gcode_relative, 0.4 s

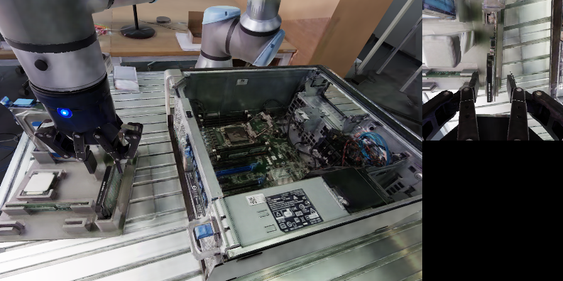R 345 443 111, 0 0 -100, -98 20 0, 42. Camera 267 689 418, -28 -63 -72, -95 28 12

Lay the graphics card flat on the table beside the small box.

G91 G1 X0.3 Y0.0 Z-17.5 A0.0 B0.0 C0.0 S41.8
